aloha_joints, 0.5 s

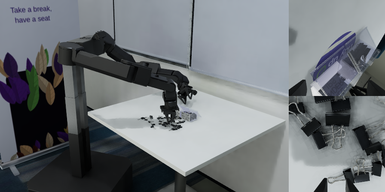R joints -80 4 109 -34 -18 69 3, 569 -87 49, 0 7 -100, 89 45 3, 17. L joints 45 -29 -29 49 113 35 -58, 598 263 58, 40 -72 -56, 62 -24 75, 60. Camera 987 -1670 802, -32 88 -34, 94 34 0
[0.786, -0.512, -0.498, 0.863, 1.974, 0.615, -1.014, 0.60, -1.394, 0.070, 1.899, -0.586, -0.308, 1.200, 0.045, 0.17]

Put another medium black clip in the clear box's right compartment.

[0.786, -0.512, -0.498, 0.863, 1.974, 0.615, -1.014, 0.61, -1.410, 0.066, 1.901, -0.576, -0.296, 1.207, 0.009, 0.18]
